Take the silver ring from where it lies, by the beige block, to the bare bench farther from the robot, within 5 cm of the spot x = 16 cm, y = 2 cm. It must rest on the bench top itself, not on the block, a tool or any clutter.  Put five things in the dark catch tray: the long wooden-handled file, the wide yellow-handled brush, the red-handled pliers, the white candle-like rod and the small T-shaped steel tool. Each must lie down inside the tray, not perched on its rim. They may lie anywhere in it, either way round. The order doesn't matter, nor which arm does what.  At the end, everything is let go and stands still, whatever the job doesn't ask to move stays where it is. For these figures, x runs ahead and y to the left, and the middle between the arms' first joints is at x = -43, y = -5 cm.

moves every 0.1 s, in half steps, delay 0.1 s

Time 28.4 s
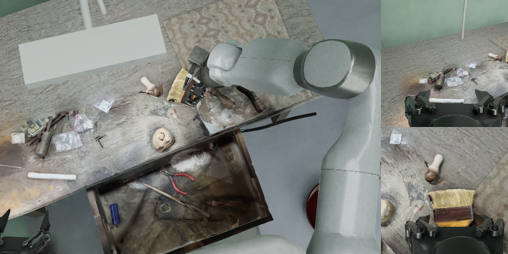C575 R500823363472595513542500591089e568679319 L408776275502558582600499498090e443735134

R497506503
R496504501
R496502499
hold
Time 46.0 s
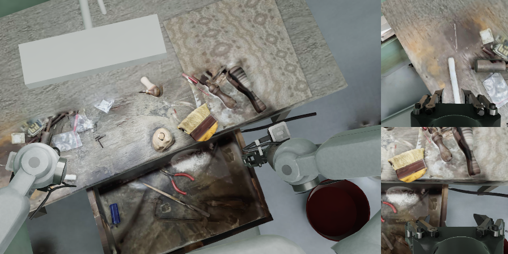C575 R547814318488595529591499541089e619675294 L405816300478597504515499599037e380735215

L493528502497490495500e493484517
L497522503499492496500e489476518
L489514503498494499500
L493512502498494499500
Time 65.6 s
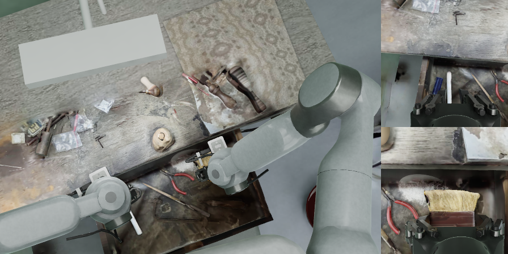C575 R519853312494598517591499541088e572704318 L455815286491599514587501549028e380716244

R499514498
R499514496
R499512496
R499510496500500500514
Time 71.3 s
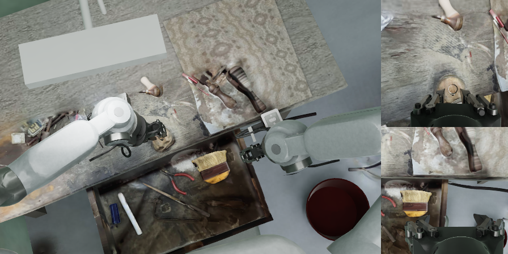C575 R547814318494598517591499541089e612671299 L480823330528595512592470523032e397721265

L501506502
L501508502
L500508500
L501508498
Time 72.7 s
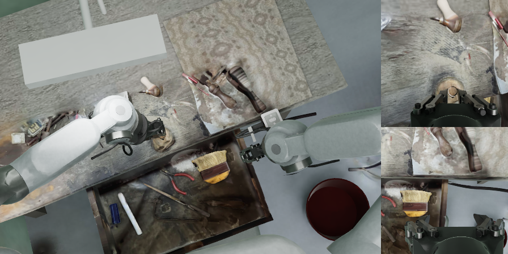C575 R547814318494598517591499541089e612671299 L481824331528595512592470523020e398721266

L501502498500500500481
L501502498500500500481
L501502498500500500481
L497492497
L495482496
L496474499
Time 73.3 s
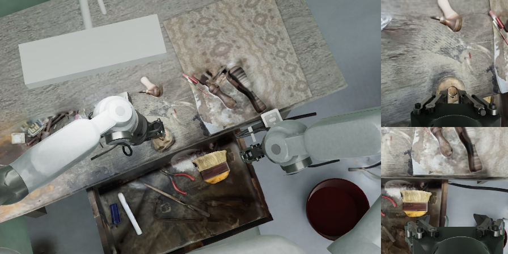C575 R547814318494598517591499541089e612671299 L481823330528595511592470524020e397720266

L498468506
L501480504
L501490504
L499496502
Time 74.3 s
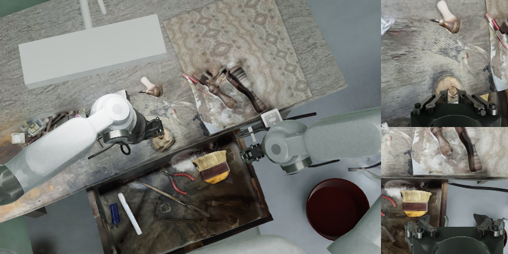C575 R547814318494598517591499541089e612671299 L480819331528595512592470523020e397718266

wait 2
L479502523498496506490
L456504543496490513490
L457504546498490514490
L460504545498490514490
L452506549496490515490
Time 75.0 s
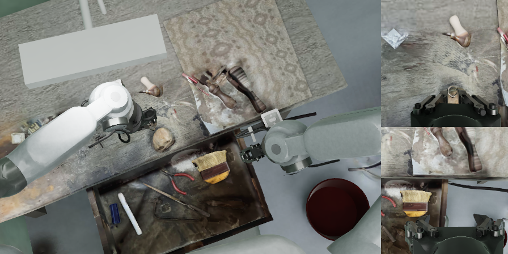C575 R547814318494598517591499541089e612671299 L472820338518598511593479530020e400718269

L458504544496492513490e525510516
L454504545496490513490e525514514
L456508545496488515490
L461506541496490513490
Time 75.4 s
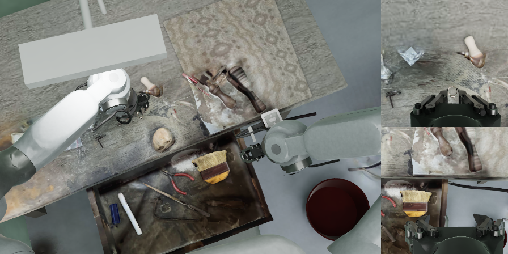C575 R547814318494598517591499541089e612671299 L463821348507599509592490537020e405718273

L464512537497490512490
L463518535497490512490e533518514
L466520530497492512490e534522512
L477520520498494508490
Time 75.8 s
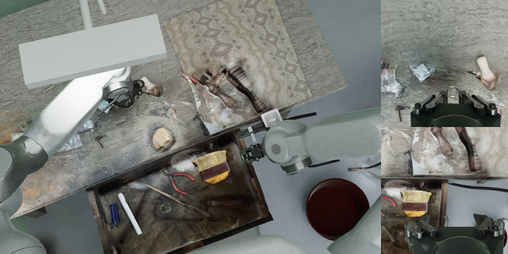C575 R547814318494598517591499541089e612671299 L456823355498600507590499543020e411720277

L486522511
L493524502
L499524498
L501520498
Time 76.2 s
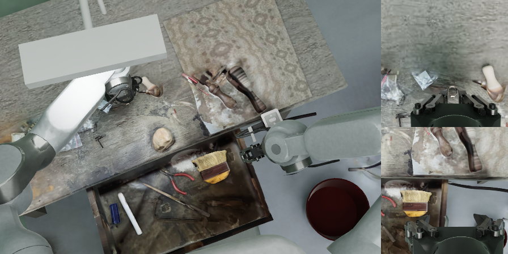C575 R547814318494598517591499541089e612671299 L454826357497600507590500544020e414722278

L501516498
L499516498
L499518498
L499518496
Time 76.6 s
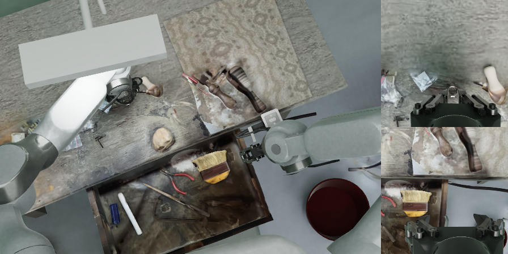C575 R547814318494598517591499541089e612671299 L454828357497600507590500544020e416723278

L499514496
L501508496498500499514
L502504499498500499513
L502504499500500500511
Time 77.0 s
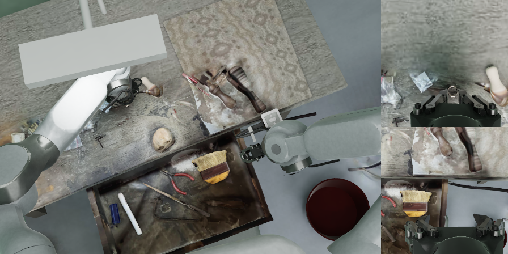C575 R547814318494598517591499541089e612671299 L454830357497600506590500544029e416723278

L503504497
L501504496
L499504498
hold
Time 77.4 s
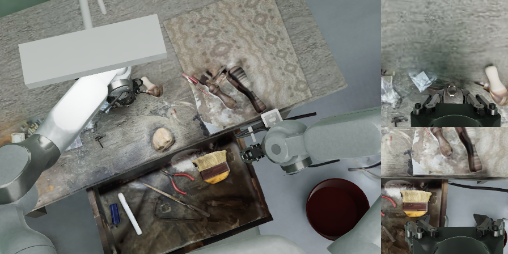C575 R547814318494598517591499541089e612671299 L454830357497600506590500544032e415723278

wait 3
L497464495500498500515
L493428490498496499515
L484432477501494498510
L475462457
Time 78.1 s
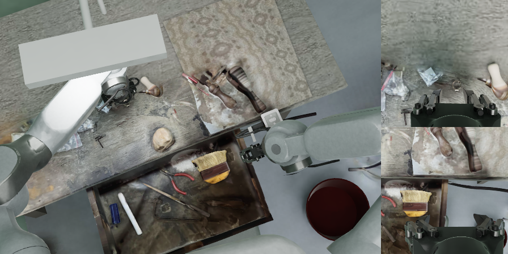C575 R547814318494598517591499541089e612671299 L452821354497600506588500547046e410721275

L478488454500498500500e454508464
L482492455500496500500e459510461
L480492446499496498500
L476494453
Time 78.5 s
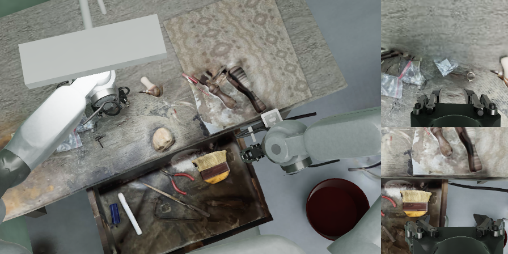C575 R547814318494598517591499541089e612671299 L445819343496600505587501550046e400720268

L479494456501496498500
L480494455
L477496458498496499500
L491496474
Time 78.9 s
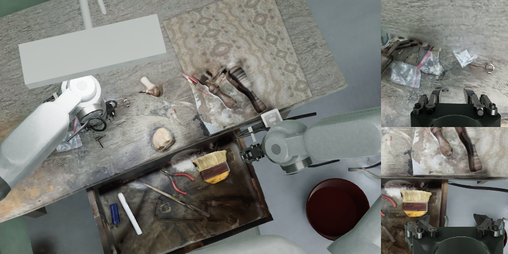C575 R547814318494598517591499541089e612671299 L439818335496600504585501552046e392719261

L495508482
L494516486500498500500
L493520488
L496514491
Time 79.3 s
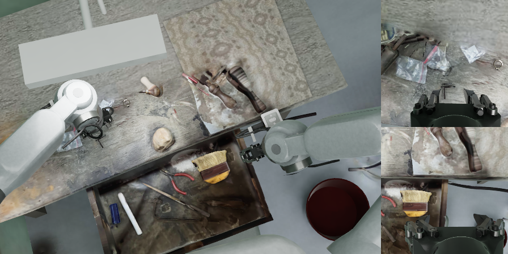C575 R547814318494598517591499541089e612671299 L438821332497600504585501553046e390720258

L496512493500498500500
L495510494
L497510495
L495510494
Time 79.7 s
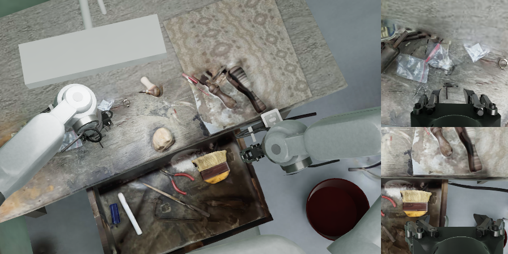C575 R547814318494598517591499541089e612671299 L437823331497600504584501554046e390721257

L495510494500498500500
L495506494
hold
hold
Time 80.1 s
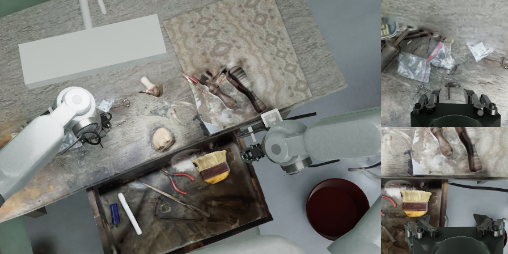C575 R547814318494598517591499541089e612671299 L436824330496600504584501555046e390721257

hold
hold
L501512502
L501524504
L499530502
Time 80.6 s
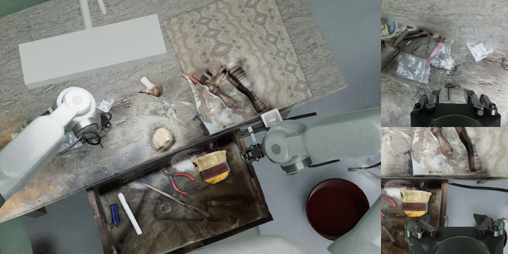C575 R547814318494598517591499541089e612671299 L436827330497600505584500555046e390722257

L499530502
L500520500
L498512499
L498506499
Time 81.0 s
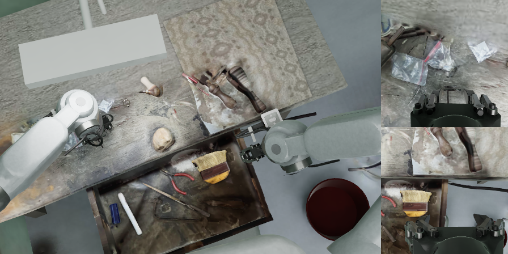C575 R547814318494598517591499541089e612671299 L436830330497600504584501554046e392724257

L498508499
L498508499500500500460
L499508498500500500460
L501504496498500499465e503510497
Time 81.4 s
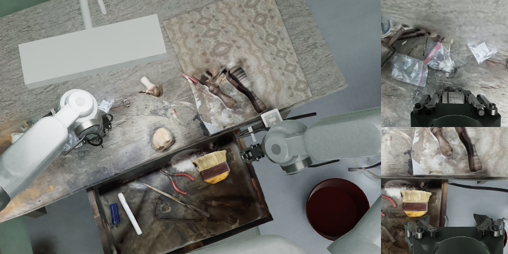C575 R547814318494598517591499541089e612671299 L436830331497600505584500554033e392724257

L501504496498500499468
L501504496500500500468
L499504496500500500468
L501492496
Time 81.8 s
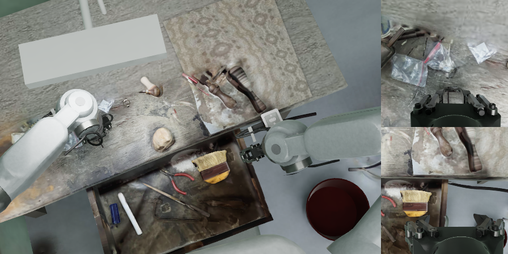C575 R547814318494598517591499541089e612671299 L436830331497600505584500554033e391724257

L501480496
L500442500
L500408506
L503434511
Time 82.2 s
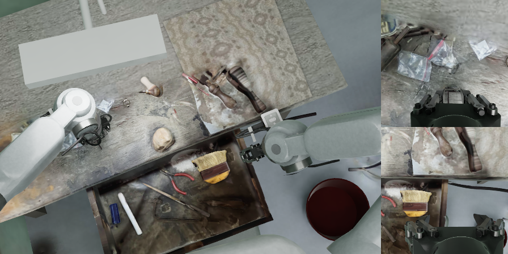C575 R547814318494598517591499541089e612671299 L436821329496600503584501555033e390722256

L504476507
hold
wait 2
L516500475500508500490
L533502451500516500490
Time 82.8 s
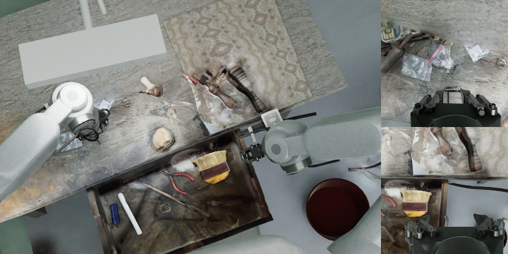C575 R547814318494598517591499541089e612671299 L437818329497600505585500553033e388720255

L541502445498516499490
L543502446498516499490
L542500443500518500490
L539502445500518500490
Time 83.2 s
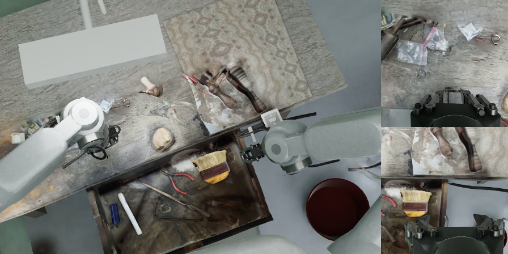C575 R547814318494598517591499541089e612671299 L445818318497600505591501542033e386720252

L539502445500518500490
L542502443500518500490
L539502445499516498490
L539502445499516498490
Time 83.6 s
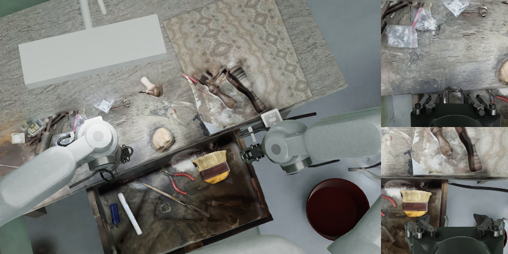C575 R547814318494598517591499541089e612671299 L453819307498600505595500531033e385721250

L540504443500518500490e499494504
L539506445500518500490e502492509
L533522458500522500490
L532542463500524500490
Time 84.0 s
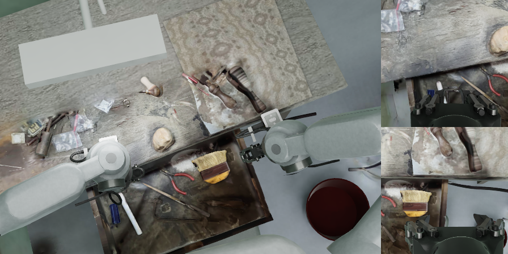C575 R547814318494598517591499541089e612671299 L460821297498600506598501518033e386721250

L525544464498520499490
L514552475498512499490
L507564492500506500490
L503566490500504500490
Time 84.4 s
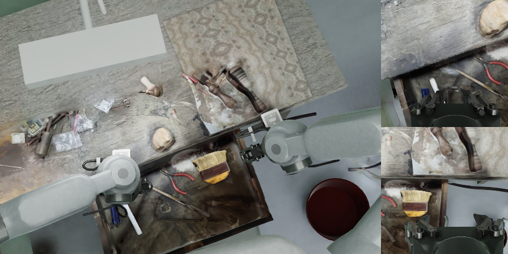C575 R547814318494598517591499541089e612671299 L464832292500600506600500508033e388726251

L500566494
L502564494
L502556494
L501538496
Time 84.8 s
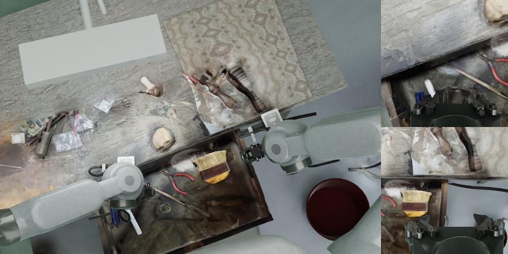C575 R547814318494598517591499541089e612671299 L465844291500600506600500507033e391731251

L498530499
L499530502
L500528500
L500522500
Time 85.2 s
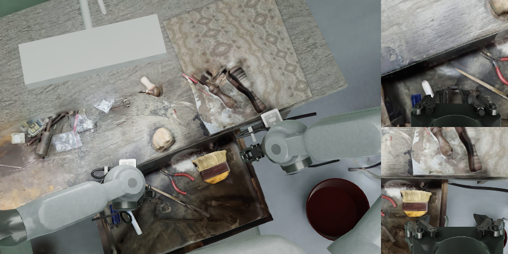C575 R547814318494598517591499541089e612671299 L465850291500600506600500507033e393733251

L500518500
L500514500
L500512500
L502512501
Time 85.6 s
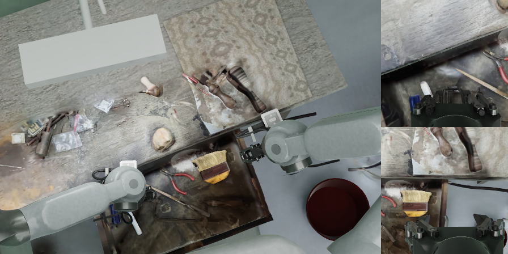C575 R547814318494598517591499541089e612671299 L464853291500600506600500507033e394735252

L502514501
L502512501
L500506500500500500514
L500502500500500500513
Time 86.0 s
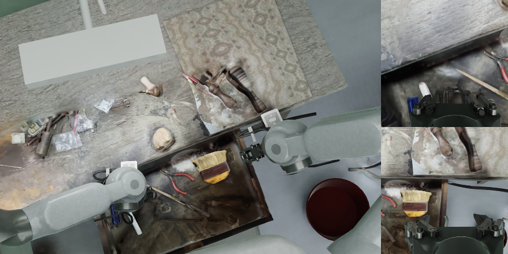C575 R547814318494598517591499541089e612671299 L464855291499600505600500507034e395735252

L502502501500500500510
hold
hold
hold
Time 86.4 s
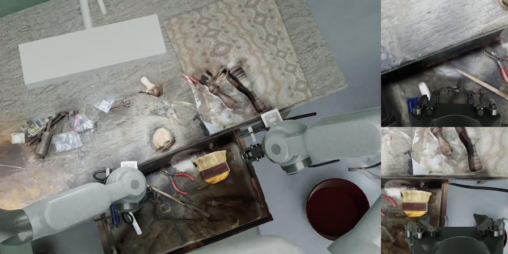C575 R547814318494598517591499541089e612671299 L465855291499600505600500507045e394734252

hold
L500456500
L500410500
L504386509
L508386509
L505386504e474464490
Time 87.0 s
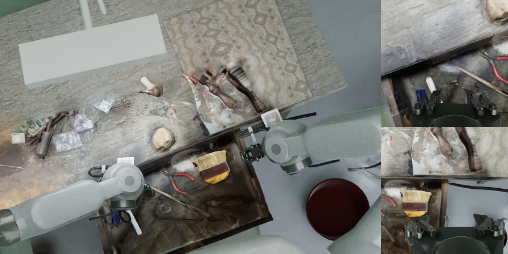C575 R547814318494598517591499541089e612671299 L464836290499600504600501508045e389728251

L505386506e475462493
L505432506
L504476507
hold
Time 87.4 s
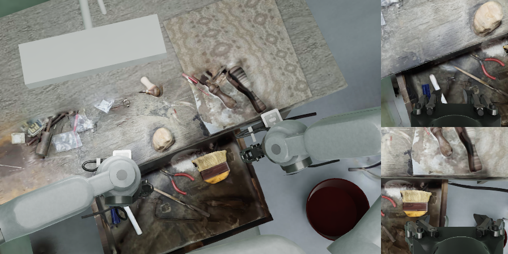C575 R547814318494598517591499541089e612671299 L465822291500600506600500507045e386723250

hold
hold
hold
hold
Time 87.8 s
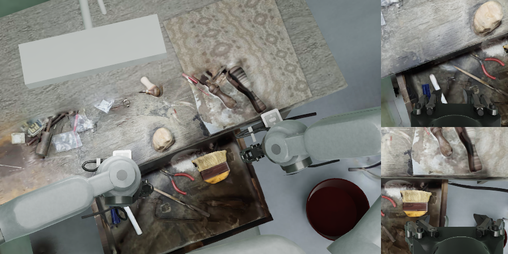C575 R547814318494598517591499541089e612671299 L465822291500600505600500507045e386723250

hold
hold
hold
hold
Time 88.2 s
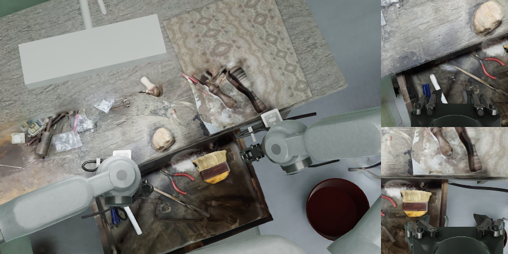C575 R547814318494598517591499541089e612671299 L465822291499600505600500507045e386723250

hold
hold
hold
hold
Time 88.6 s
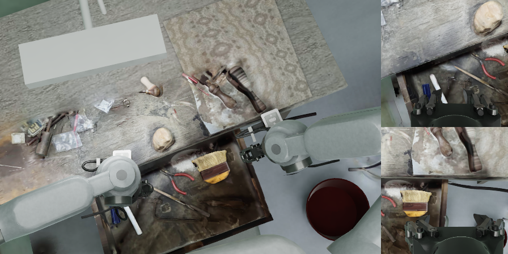C575 R547814318494598517591499541089e612671299 L465821291499600505600500507045e386723250

done
